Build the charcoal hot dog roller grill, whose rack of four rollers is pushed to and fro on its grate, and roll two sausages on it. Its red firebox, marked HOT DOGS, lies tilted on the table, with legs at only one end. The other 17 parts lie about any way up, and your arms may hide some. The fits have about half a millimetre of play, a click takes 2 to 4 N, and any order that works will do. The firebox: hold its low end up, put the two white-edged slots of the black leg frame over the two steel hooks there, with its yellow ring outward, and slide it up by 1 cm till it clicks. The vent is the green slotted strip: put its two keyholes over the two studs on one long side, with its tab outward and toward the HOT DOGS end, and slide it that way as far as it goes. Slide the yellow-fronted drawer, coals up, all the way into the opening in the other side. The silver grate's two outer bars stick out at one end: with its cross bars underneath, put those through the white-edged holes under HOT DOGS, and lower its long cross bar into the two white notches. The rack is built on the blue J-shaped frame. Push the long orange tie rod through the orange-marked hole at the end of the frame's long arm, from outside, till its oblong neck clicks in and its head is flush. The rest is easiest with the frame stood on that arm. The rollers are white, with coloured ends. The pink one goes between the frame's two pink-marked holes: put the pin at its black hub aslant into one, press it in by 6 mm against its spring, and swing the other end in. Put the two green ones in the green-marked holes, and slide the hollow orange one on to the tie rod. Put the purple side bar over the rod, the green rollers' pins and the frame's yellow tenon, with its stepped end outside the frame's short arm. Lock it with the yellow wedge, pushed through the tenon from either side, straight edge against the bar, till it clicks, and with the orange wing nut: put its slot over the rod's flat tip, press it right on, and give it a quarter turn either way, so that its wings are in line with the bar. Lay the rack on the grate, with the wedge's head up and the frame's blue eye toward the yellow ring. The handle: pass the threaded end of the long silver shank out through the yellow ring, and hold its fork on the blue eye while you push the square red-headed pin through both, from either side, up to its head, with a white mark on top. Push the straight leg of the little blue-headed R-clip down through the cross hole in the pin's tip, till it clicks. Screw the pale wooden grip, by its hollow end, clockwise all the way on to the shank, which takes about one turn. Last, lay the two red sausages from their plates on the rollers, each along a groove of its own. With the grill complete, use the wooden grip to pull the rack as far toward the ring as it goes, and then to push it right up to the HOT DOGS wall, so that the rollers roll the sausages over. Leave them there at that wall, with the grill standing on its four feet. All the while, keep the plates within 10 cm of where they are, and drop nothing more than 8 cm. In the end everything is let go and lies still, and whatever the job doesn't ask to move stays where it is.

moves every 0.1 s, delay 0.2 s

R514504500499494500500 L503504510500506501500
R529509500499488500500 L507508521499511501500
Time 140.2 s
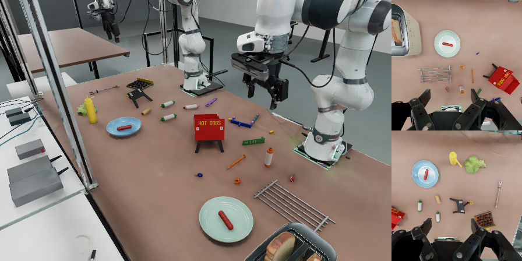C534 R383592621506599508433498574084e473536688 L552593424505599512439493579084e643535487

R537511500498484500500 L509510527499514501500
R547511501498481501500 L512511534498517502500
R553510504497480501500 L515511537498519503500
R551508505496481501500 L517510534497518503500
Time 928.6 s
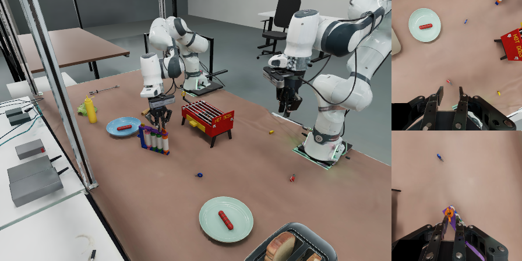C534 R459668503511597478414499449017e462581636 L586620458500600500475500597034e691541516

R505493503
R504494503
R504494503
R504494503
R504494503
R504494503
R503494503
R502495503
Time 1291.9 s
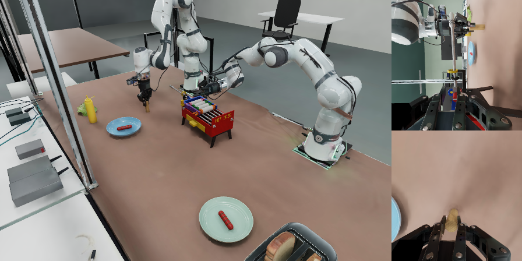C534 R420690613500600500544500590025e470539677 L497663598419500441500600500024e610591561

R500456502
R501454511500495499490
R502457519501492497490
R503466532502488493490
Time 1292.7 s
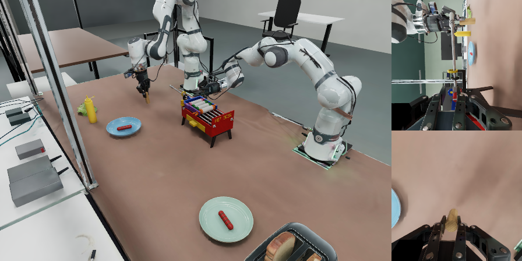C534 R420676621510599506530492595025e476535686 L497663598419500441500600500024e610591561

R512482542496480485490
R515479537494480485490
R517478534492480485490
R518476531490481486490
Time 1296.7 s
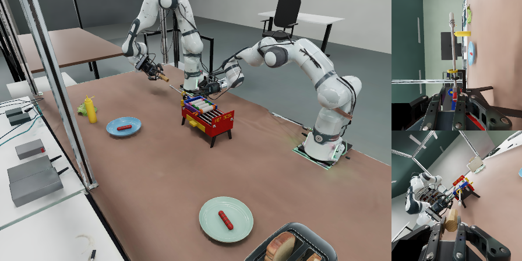C534 R445657651571516432440565453025e454542696 L497663598419500441500600500024e610591561

R502502501482508508490
R504503499486507506490
R506503497489506505490
R510505492492505503490
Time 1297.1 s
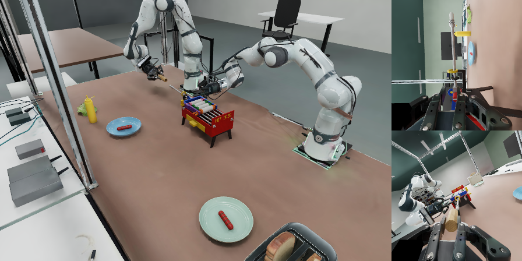C534 R443657651564508423430547447025e449545697 L497663598419500441500600500024e610591561

R515506488494503502490
R518507486497502500490
R519508486
R519508488
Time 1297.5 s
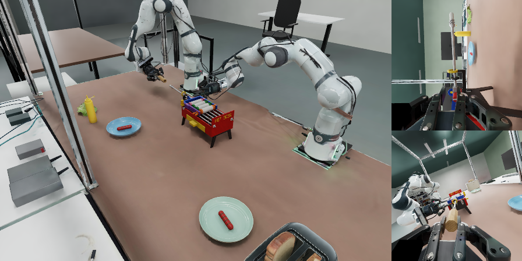C534 R442658649560503420425538446025e447547697 L497663598419500441500600500024e610591561

R518509490
R516508493
R516509493
R516509493
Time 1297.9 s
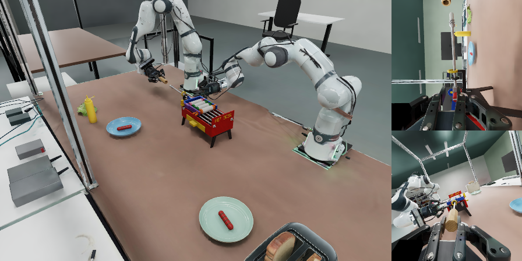C534 R445659646559501419425537446025e446547696 L497663598419500441500600500024e610591561

R517510492503499499490
R517510493503499499490
R516509495503499499490
R514508496503499499490
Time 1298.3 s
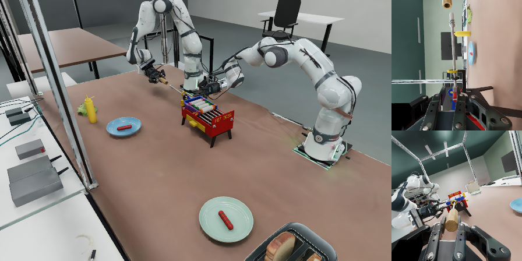C534 R446659644559501419425537446025e446547696 L497663598419500441500600500024e610591561

R513507498
R513507498
R513507498
R513507498
R513506498
R513506498
R511505498
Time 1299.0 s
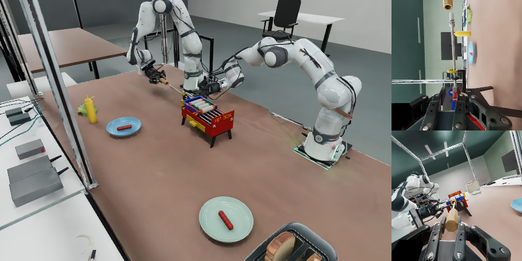C534 R446660643559502419425538446025e446547695 L497663598419500441500600500024e610591561

R509504498
R508503499
R507503499
R508503499
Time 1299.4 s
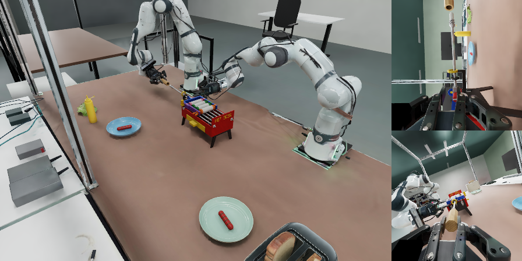C534 R447661643559502419425538446025e446547695 L497663598419500441500600500024e610591561

R508503499
R508503499
R508503499
R508503499
R507502499
R505501499
R502499499
hold
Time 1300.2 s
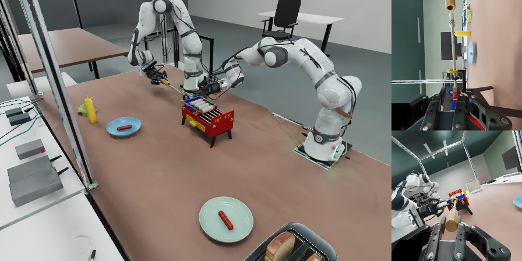C534 R449662643559502420425539446025e446547695 L497663598419500441500600500024e610591561

R499498500
R498498500
R498498500
R498498500
R500498498
R501499496
R502499495501499501490
R503499494
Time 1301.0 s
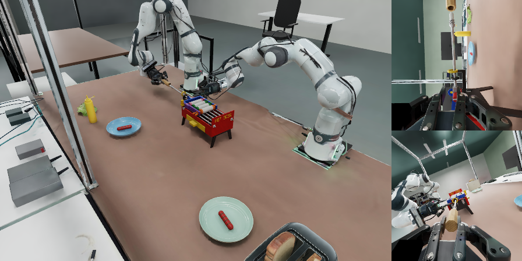C534 R450662643559503420426540446025e446547695 L497663598419500441500600500024e610591561

R504498494
R504497494
R504497494
R504497494
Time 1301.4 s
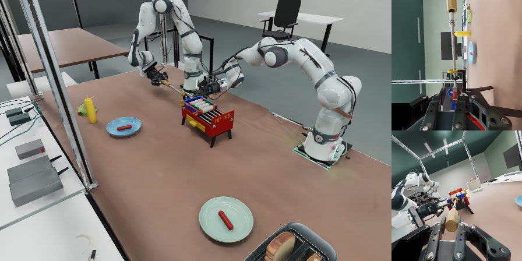C534 R451663641560503420426539446025e446547694 L497663598419500441500600500024e610591561

R503496494
R503496494
R503495495
R504495495
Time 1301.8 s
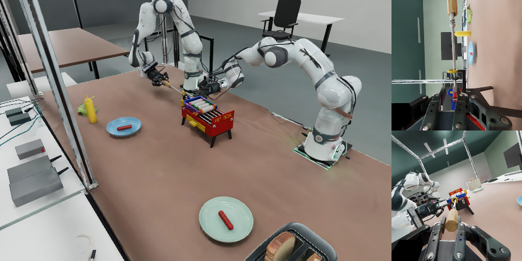C534 R452663640560503420426540446025e446547693 L497663598419500441500600500024e610591561

R504495495
R504495495
R503495496e510492507
R502495496e510492508
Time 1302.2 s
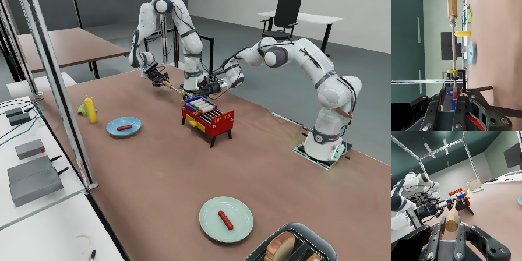C534 R453663638560503420426540446025e446548693 L497663598419500441500600500024e610591561

R501495498
R499494500
R498493502
R498493502
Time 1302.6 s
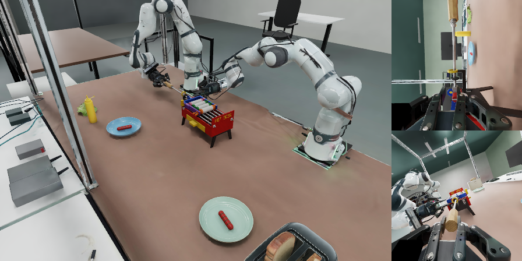C534 R454664637561503421427540445025e446547693 L497663598419500441500600500024e610591561

R497493502
R497494502
R497494502
R497494502
R497494502
R497494502
R498494502
R499495502
R500496501
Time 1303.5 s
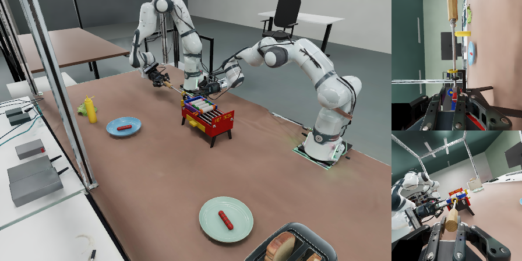C534 R453663637560503420426539445025e447547694 L497663598419500441500600500024e610591561

R501497500
R501498500
hold
hold
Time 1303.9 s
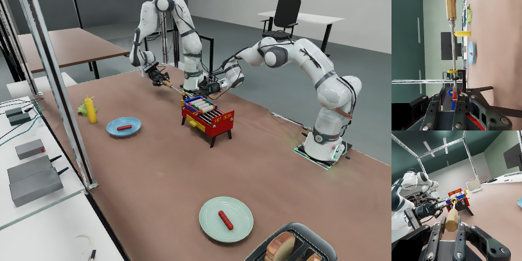C534 R453662637560504420425538446025e448546695 L497663598419500441500600500024e610591561

hold
R502500499
R504500497
R505500495
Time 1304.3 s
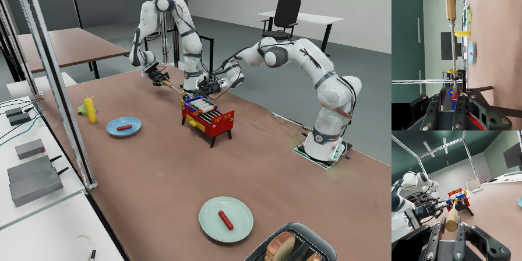C534 R453662637560504420425539446025e448546695 L497663598419500441500600500024e610591561

R506500493
R506500491
R507500488
R509501485
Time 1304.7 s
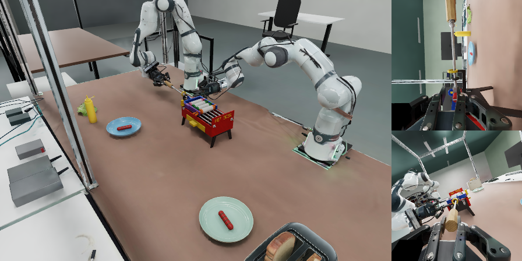C534 R455662636560504420426539446025e448546694 L497663598419500441500600500024e610591561

R510501483
R512501482
R513501481499500500490
R513502481
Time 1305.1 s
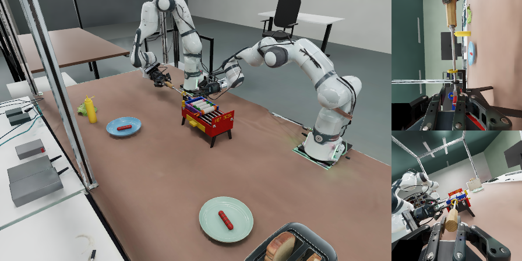C534 R457662633560504420426540446025e449545694 L497663598419500441500600500024e610591561

R513502482
R513502482
R513502482
R513502482e500501494
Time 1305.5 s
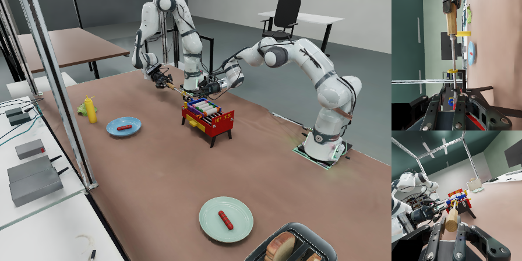C534 R460663628560503420426541446025e449545692 L497663598419500441500600500024e610591561

R513502482e500501495
R512501483
R511500484497500501490
R509500485497501501490
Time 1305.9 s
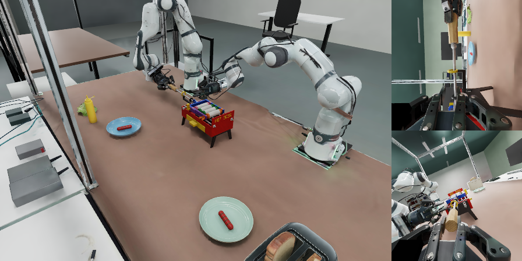C534 R464663624561503420427541446025e450545690 L497663598419500441500600500024e610591561

R509500485497501501490
R510501485498501502490
R511501485498501502490
R509501488498500502490
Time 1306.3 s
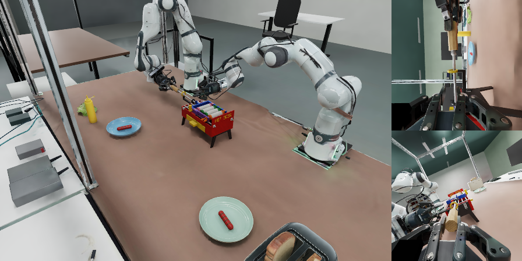C534 R466663620560502420427542446025e450545689 L497663598419500441500600500024e610591561

R508501489497500502490
R507501490497500503490
R506501490497500503490
R507501490497500503490
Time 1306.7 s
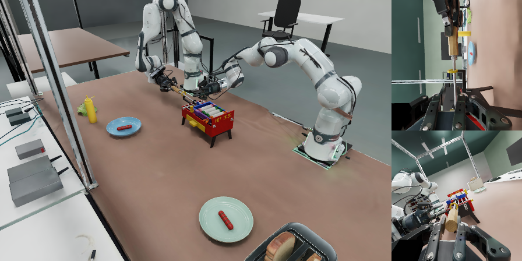C534 R468663617560502420427542446025e451545688 L497663598419500441500600500024e610591561

R507501491497500502490
R507501491497500502490
R506501491498500502490
R506501491498500502490
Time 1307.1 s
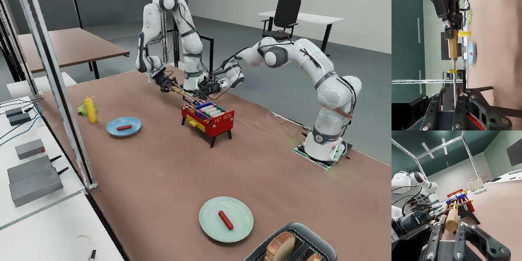C534 R469663616560502420427542446025e451545687 L497663598419500441500600500024e610591561

R506501491498500502490
R506501492497500502490
R506501492497500502490
R505501493497500503490
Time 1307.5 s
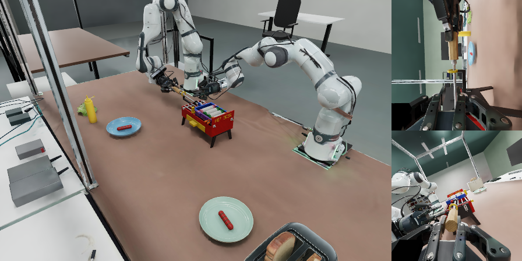C534 R470663614560502420427542446025e451545687 L497663598419500441500600500024e610591561

R504501494497500503490
R504501494498500503490
R504501495498500502490
R504501495498500502490
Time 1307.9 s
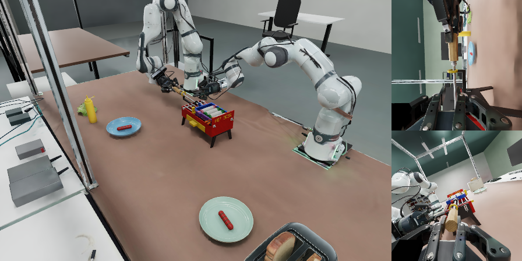C534 R470663614560502420427542446025e451545686 L497663598419500441500600500024e610591561

R504501495497500502490
R503501495497500502490
R503501495497500502490
R503501495497500502490
R503501495497500502490
R503501495497500502490
R503501495
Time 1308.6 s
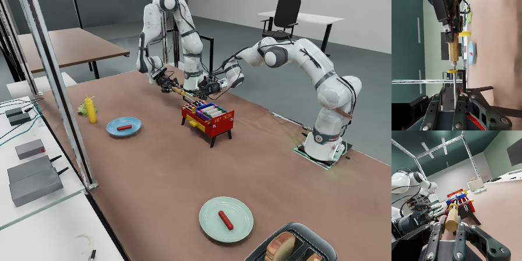C534 R470663614560502420427542446025e451545686 L497663598419500441500600500024e610591561

R502501497
hold
hold
hold
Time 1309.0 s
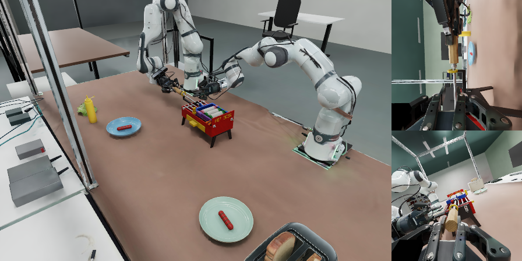C534 R472663613560502420426539445025e452545686 L497663598419500441500600500024e610591561

R498501500
hold
hold
hold
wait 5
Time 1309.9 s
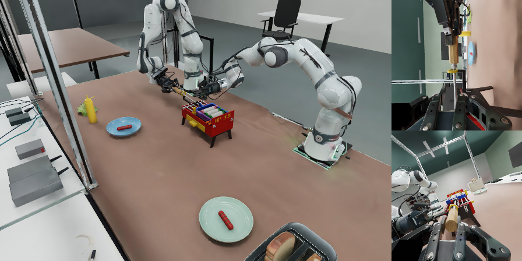C534 R471663613560502420426539445025e452545685 L497663598419500441500600500024e610591561

hold
hold
hold
hold
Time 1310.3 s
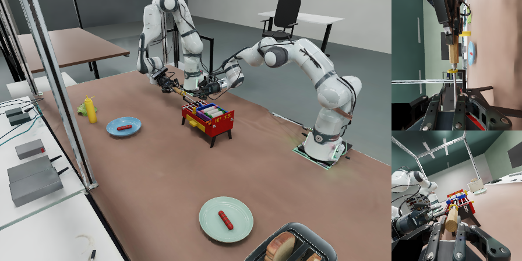C534 R471664613560501420426539445025e451546685 L497663598419500441500600500024e610591561

hold
hold
hold
hold
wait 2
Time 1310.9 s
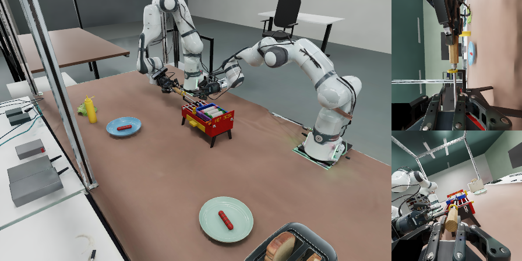C534 R471664613560501420426539445025e451546685 L497663598419500441500600500024e610591561

hold
R501500499
R502500498
R503500497
R503500497
R503500497
R503500497
R503501498
R503501498
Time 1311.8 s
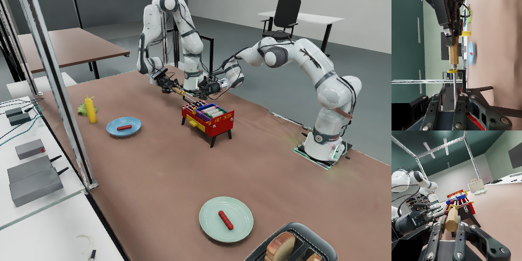C534 R472663612560501420426539445025e451546685 L497663598419500441500600500024e610591561

R502501499
R502500499
R502500499
R502500499
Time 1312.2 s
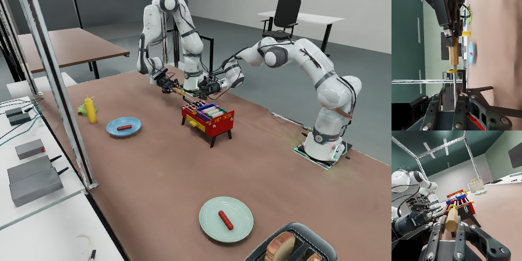C534 R472664612560501420426539445025e451546684 L497663598419500441500600500024e610591561

R502500499
R502500499
R502500499
R502500499
R502500499
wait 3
R502500500505500493490
R502500500510500487490
R502500500514501481490
